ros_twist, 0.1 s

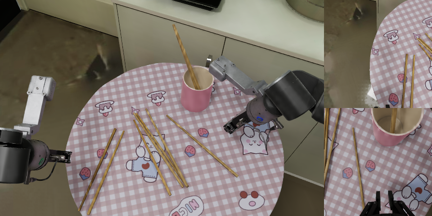R 477 -190 88, 30 14 -94, 42 -91 0, 14. L 482 235 103, 36 -13 -93, -32 -95 0, 14. Camera 122 73 823, 51 -12 -85, -23 -97 0

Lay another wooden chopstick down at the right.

right_twist: {linear: {x: 0.007, y: 0.084, z: -0.037}, angular: {x: -0.07, y: 0.08, z: 0.09}}
right_gripper: {position: 0.015}
left_twist: {linear: {x: 0.002, y: 0.060, z: 0.050}, angular: {x: 0.01, y: -0.05, z: 0.14}}
left_gripper: {position: 0.015}
